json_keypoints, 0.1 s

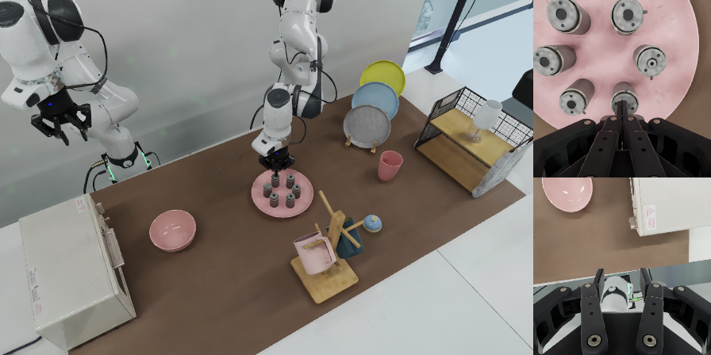R 318 -501 410, 0 0 -100, -16 -99 0, 44. L 445 49 75, 0 0 -100, -52 -85 0, 0. Camera 1169 -395 1100, -55 31 -78, 49 87 0
{"right": {"points": [317.7, -500.7, 530.5, 322.9, -468.8, 410.5, 312.5, -532.3, 410.4]}, "left": {"points": [444.9, 49.2, 194.8, 439.6, 40.3, 74.8, 450.0, 57.3, 74.7]}}

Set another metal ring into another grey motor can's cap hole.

{"right": {"points": [317.7, -500.8, 530.5, 322.9, -469.0, 410.6, 312.5, -532.1, 410.5]}, "left": {"points": [443.9, 49.0, 201.6, 438.2, 40.1, 81.7, 448.7, 57.2, 81.6]}}
